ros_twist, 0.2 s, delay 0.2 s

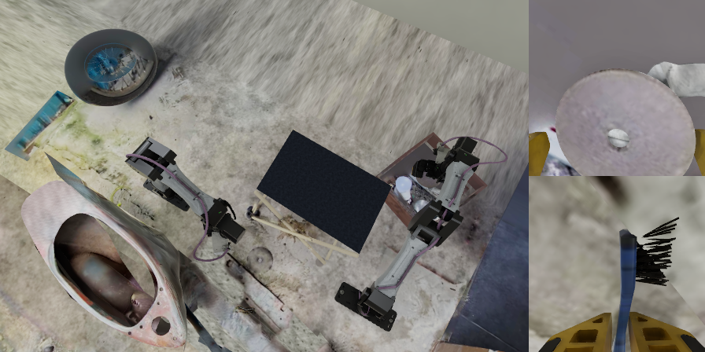R 23 -159 13, 0 -3 -100, 66 -75 3, 11. L -540 416 34, -17 -8 -98, -28 96 -3, 94. Camera 175 113 1259, -31 -18 -93, -50 86 0

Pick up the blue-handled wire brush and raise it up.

right_twist: {linear: {x: -0.001, y: 0.017, z: 0.095}, angular: {x: 0.31, y: -0.02, z: 0.70}}
right_gripper: {position: 0.000}
left_twist: {linear: {x: 0.042, y: 0.015, z: 0.137}, angular: {x: -0.33, y: 0.31, z: -0.33}}
left_gripper: {position: 0.094}
